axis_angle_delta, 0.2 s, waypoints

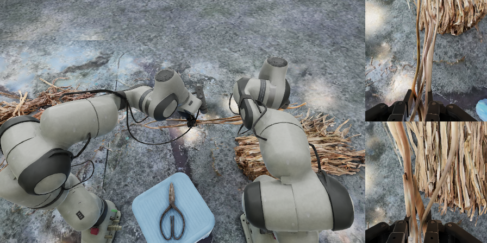R 402 -348 289, -1 -5 -100, -99 -13 2, 24. L 370 -62 293, 5 -33 -94, -99 -14 0, 26. Camera -178 -39 1161, 54 3 -84, 3 -100 -2

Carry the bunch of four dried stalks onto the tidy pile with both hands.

right position: -0.2 -5.3 -0.6; rotation: 0.36 -0.23 0.90 2.8; gripper: 0.0
left position: -1.7 -5.3 -0.6; rotation: 0.53 0.20 0.82 2.2; gripper: 0.0
